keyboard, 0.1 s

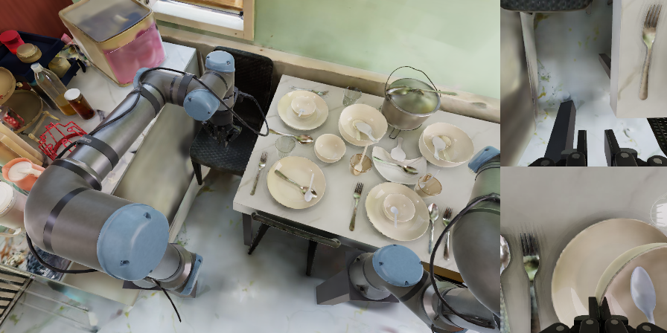R 822 887 314, 14 99 -5, 94 -15 -31, 3. L -94 816 557, -4 99 -13, 95 0 -31, 19. Camera 1049, 0 87 49, 100 0 0

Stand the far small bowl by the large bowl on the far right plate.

R> a1 f9 s4 x3
